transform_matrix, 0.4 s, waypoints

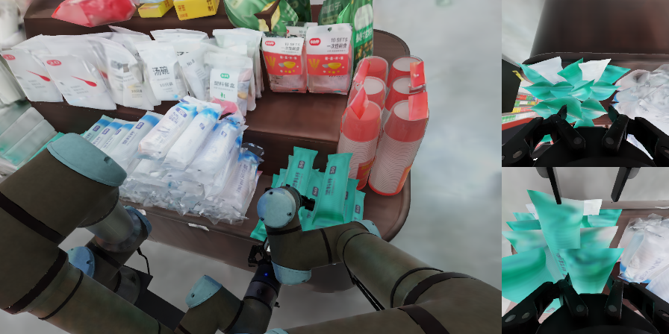R 405 -82 230, 60 10 -80, 0 99 12, 72. L 281 -78 159, 94 2 -34, -2 100 0, 87. Camera -30 -231 952, 55 33 -77, 34 -93 -16
right matrix: -0.803 -0.003 0.596 0.405 0.067 0.993 0.095 -0.082 -0.593 0.117 -0.797 0.230; gripper: 0.072
left matrix: -0.343 -0.015 0.939 0.281 -0.003 1.000 0.015 -0.078 -0.939 0.002 -0.343 0.159; gripper: 0.087

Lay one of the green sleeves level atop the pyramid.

right matrix: -0.802 -0.003 0.597 0.405 0.068 0.993 0.096 -0.081 -0.593 0.118 -0.797 0.230; gripper: 0.033
left matrix: -0.342 -0.017 0.939 0.324 0.000 1.000 0.018 -0.077 -0.940 0.006 -0.342 0.158
